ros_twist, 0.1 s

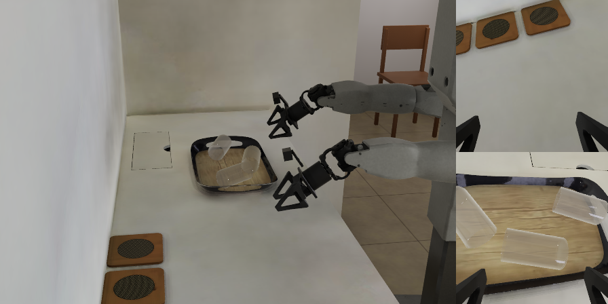R 595 -291 166, 78 -10 -62, 1 -98 17, 89. L 606 288 177, 81 8 -58, -2 -98 -17, 89. Base. Camera 710 1515 813, 2 -93 -38, -100 -2 0

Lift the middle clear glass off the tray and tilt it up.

right_twist: {linear: {x: 0.000, y: 0.000, z: 0.000}, angular: {x: 0.00, y: 0.00, z: 0.00}}
right_gripper: {position: 0.089}
left_twist: {linear: {x: 0.000, y: 0.000, z: 0.000}, angular: {x: 0.00, y: 0.00, z: 0.00}}
left_gripper: {position: 0.089}
cmd_vel: {linear: {x: 0.048, y: 0.017}, angular: {z: -0.03}}
